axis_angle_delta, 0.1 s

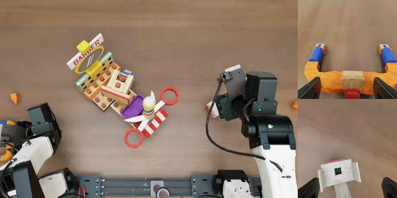R 259 -249 201, 57 -2 -82, 29 -93 22, 71. L 147 442 54, -2 88 -47, 100 1 -2, 58. Camera 32 -2 896, 29 -1 -96, 0 -100 1

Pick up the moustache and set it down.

right position: 0.0 0.0 0.0; rotation: 0.00 0.02 -1.00 0.1; gripper: 7.2
left position: 0.1 0.6 -0.6; rotation: -0.03 0.70 -0.72 1.3; gripper: 5.9
